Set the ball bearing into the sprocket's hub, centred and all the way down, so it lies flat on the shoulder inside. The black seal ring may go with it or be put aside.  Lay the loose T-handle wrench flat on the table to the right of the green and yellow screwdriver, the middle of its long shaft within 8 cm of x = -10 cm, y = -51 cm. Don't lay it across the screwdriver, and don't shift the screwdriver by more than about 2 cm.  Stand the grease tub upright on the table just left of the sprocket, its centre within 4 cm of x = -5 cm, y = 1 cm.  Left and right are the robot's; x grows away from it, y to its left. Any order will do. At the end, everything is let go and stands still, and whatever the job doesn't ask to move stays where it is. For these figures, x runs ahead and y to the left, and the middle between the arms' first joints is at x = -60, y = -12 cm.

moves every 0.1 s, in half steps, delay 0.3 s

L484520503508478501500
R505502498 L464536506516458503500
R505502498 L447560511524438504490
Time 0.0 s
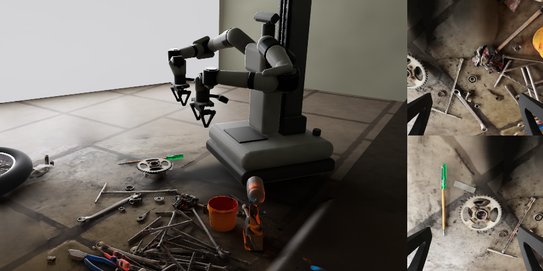C521 R475641735503600498533497406089e511583811 L500640657499600504535504407089e577585621

R503502499 L438570512528426506490e501540504
L433576517532420507489e499548508
L433576515532420505494
L433580515532418505491
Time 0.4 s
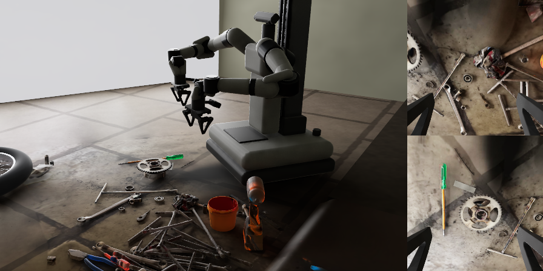C521 R475641735503600498533497406089e511583811 L492649658495599514565514426082e578590621

L434580519532420505494
L435580522532420505490
L431578520532420505494
L431578522534420506491
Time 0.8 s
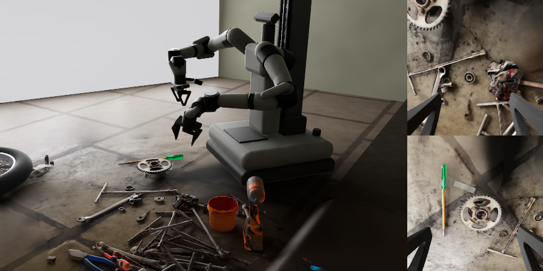C521 R475641735503600498533497406089e511583811 L479664660477594527594528480069e577603624

L429576522533418508494
L428572519532418507490
L428572523533418508494
L433576523535416508491
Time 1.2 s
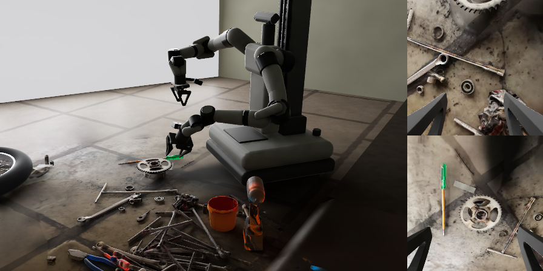C521 R475641735503600498533497406089e511583811 L464683662455586525582528549055e572625638

L439582523536418506494
L452580523532424505491
L459572521530430504495
L465554520524450504495
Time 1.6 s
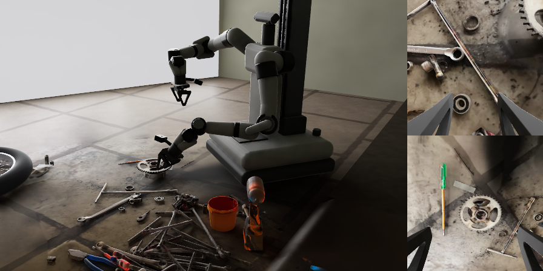C521 R475641735503600498533497406089e511583811 L451699663440579511537516591042e564641661

L473540516518466504500
L478522509507484505500
L485520501501494503500
L487512502
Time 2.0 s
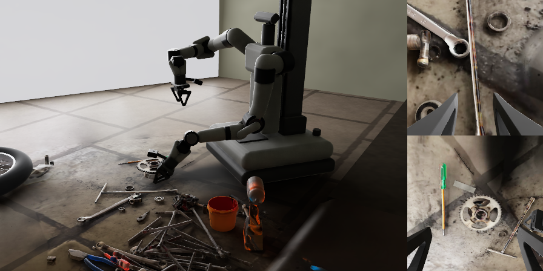C521 R475641735503600498533497406089e511583811 L446712664437578500503502600035e556645679

L484502497
L482492496
L487490495
L491492495
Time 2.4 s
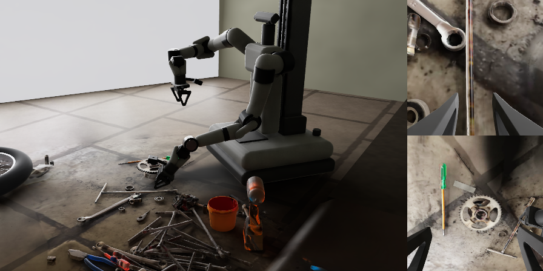C521 R475641735503600498533497406089e511583811 L446718666437578500498499600035e552644682

L493494495
L493494495
L491492495
L492494497
L494496500
L500500500
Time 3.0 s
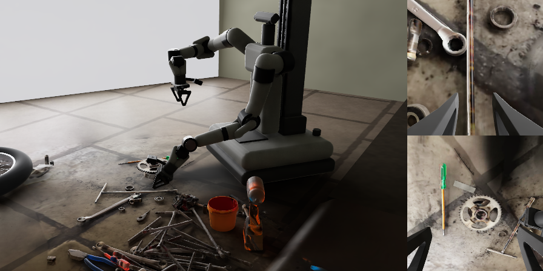C521 R475641735503600498533497406089e511583811 L445718665437577499498499600035e551644682

hold
hold
L499512496500500500495
L498524493500500500495
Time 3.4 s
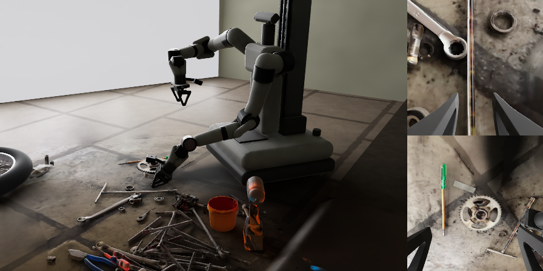C521 R475641735503600498533497406089e511583811 L444717665436577499498500600035e550643682

L500532494501500498495
L494524498
L489512500
L491506501
L493500502
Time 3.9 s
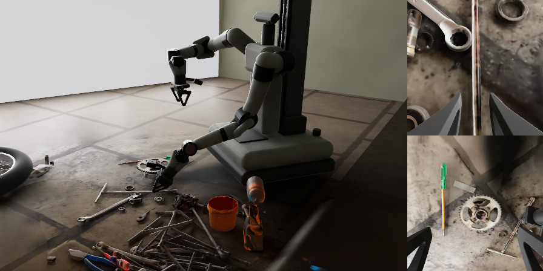C521 R475641735503600498533497406089e511583811 L444724664437578499497499600027e547641681

hold
hold
hold
L497498501500500500472
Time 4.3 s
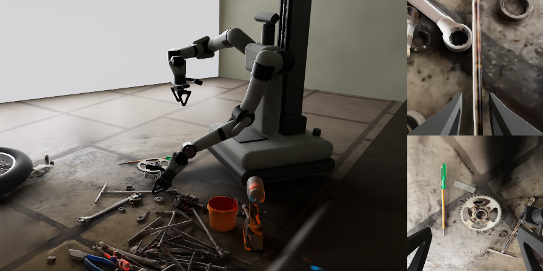C521 R475641735503600498533497406089e511583811 L444725664437577499497499600027e545639681

L498500499500500500472
L500500500500500500487
L500500500500500500491
L502502501500500500491
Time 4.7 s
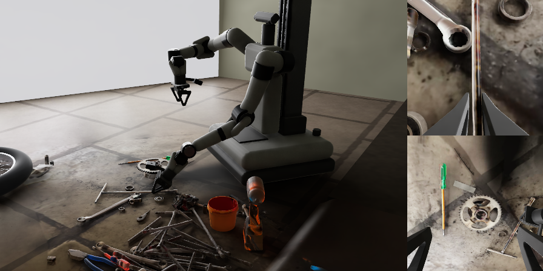C521 R475641735503600498533497406089e510583811 L443724664436577499497499600009e545639681

L502502501500500500491
R486518493498520493496 L502486501
R469534485495538485500 L502472501
R461550480493552478490 L497452503
R459554473492556476492e485518476 L501446504
R458554468492558476489e482514472 L499422504501504504491
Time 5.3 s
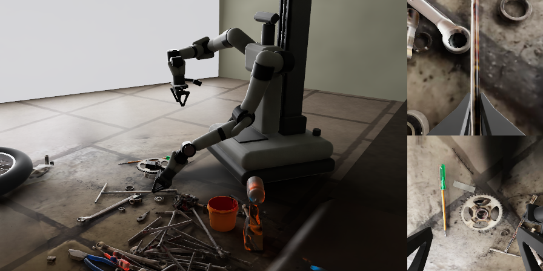C521 R471644734507600497520496402086e510585810 L444723664437578498497500600009e547641681

R455550471493558478494 L499408508501508504491
R453546464490558480490 L505412517502530505491
R455550465488558479493 L513424517503546503491
R465560468489558477489 L531442515500554500491
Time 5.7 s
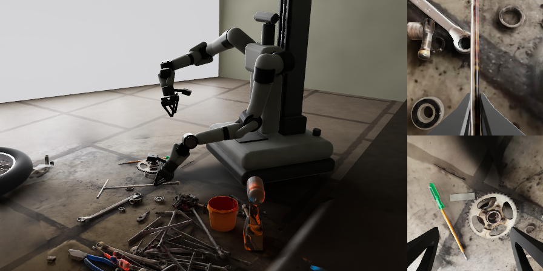C521 R464655731519598489482492402072e507590806 L446712663438579497497501600009e554645680

R470562466491558478493e493536472 L538444513497552501491
R482564462491558478490e496536475 L544452526499554504491
R491566461492558476493 L549462536501554503491
R503560463492548480492 L552472538501556503491
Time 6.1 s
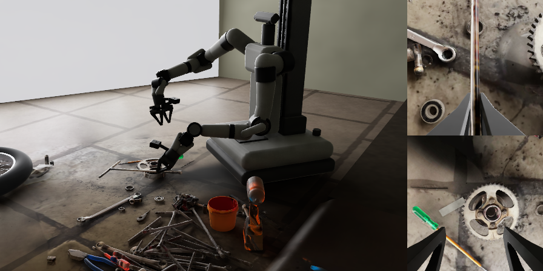C521 R453667724524593471438492422056e505599801 L452699667441578520531500595009e564644666

R511556470493538485495 L553478536499554502491
R510540478496520492495 L555478536499554502491
R510530482499506497500 L554478538501554503491
R507522487 L547480534501546503491
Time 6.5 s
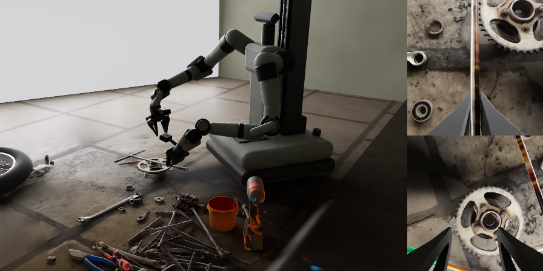C521 R452678717523588458414498449044e505606796 L464695674453578540564499577009e572640652

R505520493 L539482529502538501491
R503514499 L519484519502522501491
R503508499 L504486512501510503491
R499506502 L497486509
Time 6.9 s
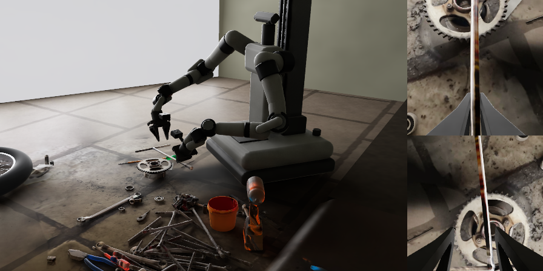C521 R453682714523587456413499452042e506609795 L474693680468578553585499553009e576635644

R499506502 L495486509
R499504502 L495488509
L495488509
L497490508
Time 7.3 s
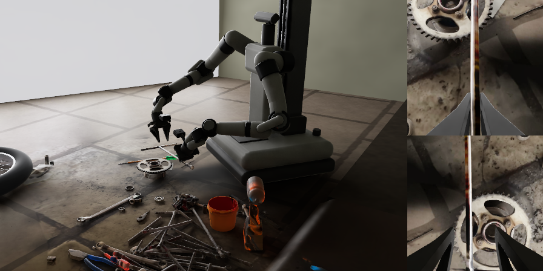C521 R453683714523587456413499452042e506610795 L475693680470578554586498550009e577633643

L499494508
L501496504
hold
hold
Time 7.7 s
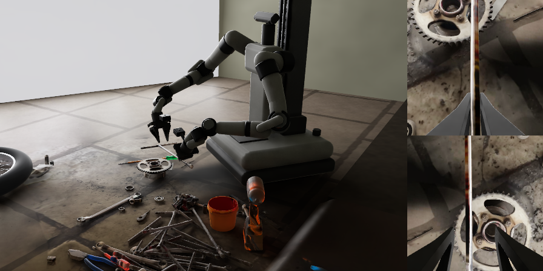C521 R453683714523587456413499452042e506610795 L474692681469578555587500550009e577633643

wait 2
R510522489500500500494
R523544478500500500494
R530550475499498497495
R527544478
R512526485
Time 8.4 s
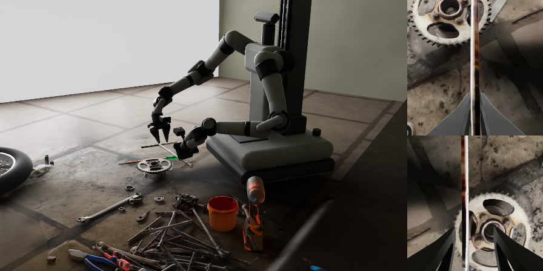C521 R454685713522587456412498452038e506611794 L474691681469577555587499549009e577633643

R510516484
R505508491500500500466
R503504497500500500466
R498500499500500500482
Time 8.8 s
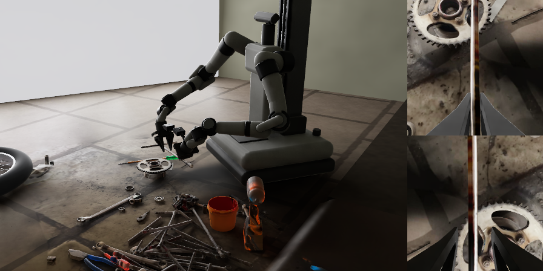C521 R459694709523587456412499452034e507615791 L475691681469577555587499549009e577633643

R497498501500500500491
R497498501500500500491
R497498501500500500491
R497498501
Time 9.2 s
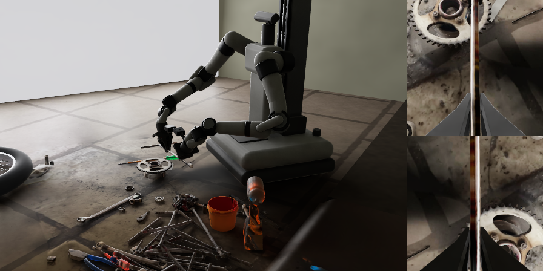C521 R459695709523587456413499451011e507616790 L474691681469578555587499549009e577633643

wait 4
L500502500500500500526
L500502500500500500526
L500502500500500500521
R501496496 L501506496
R500494494 L501506496
R498494495 L501506496
R498496495 L501504496
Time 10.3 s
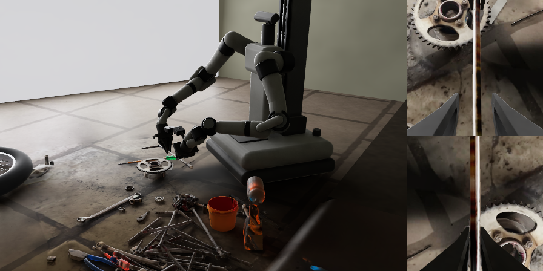C521 R460696710524587457412501452011e507616790 L474690682469577556587500549034e577633643

R488496517 L504484489
R476496538 L507468481
R461498569 L496460456
R443498595 L482466432499498497505
R446500600503524499491 L465482426497480497507
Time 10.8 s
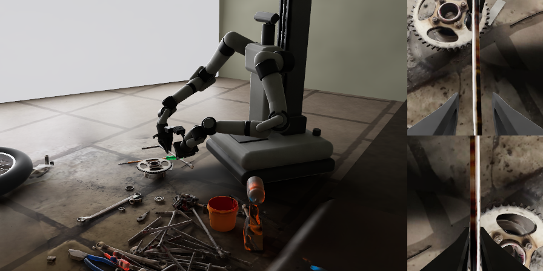C521 R460696710525586456414500450011e508616791 L475687682469576557588499548034e576632642

R453500590501542498491 L456502427496464494505
R462500584498554499491 L453514435494454492500
R466502590500558500491 L451516440496452494500
R472504596502560501491 L448516437496452494505
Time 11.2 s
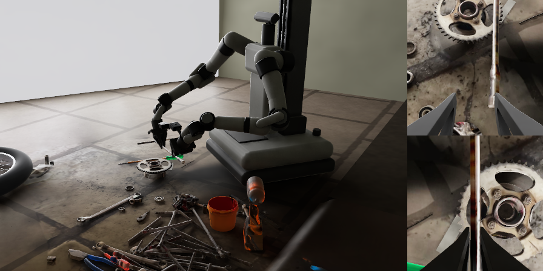C521 R449696729519587455407501463011e509613797 L469683668465578551582498558040e574630640

R474506599503560499491 L446516432494452494505
R478506598501560498491 L450530442494452494506
R477502596502560501491 L453540452493452495500
R481504597502560501491 L467558467494452494505
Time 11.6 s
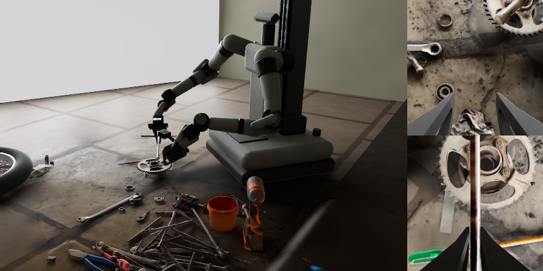C521 R444696743501587451400501499011e513610806 L461687658456581538561495579043e568633645

R482504598502560501491 L474568478494452492500
R482508600502560501491 L485570495496458492500
R482510598503558499491 L496572505498462493500
R483532590503560499491 L502562507499478496500
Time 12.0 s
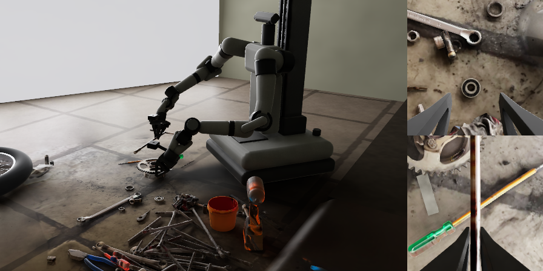C521 R440697764479587456411501545011e519607813 L451697647450585515527499596050e558637656

R484550581502560501491 L506556508501492498500
R492574559503550499491 L502540501
R501588526499538497491 L505534493
R504580501498520499491 L505528498497498497505
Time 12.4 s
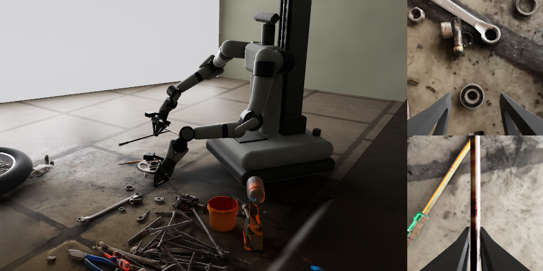C521 R435701783462588471437498578011e521610814 L449708649450586507512498599050e551639666

R498564499499506502491 L501520498498500499505
R492542499 L502516494
R490528499 L501510490
R491520501 L500504494
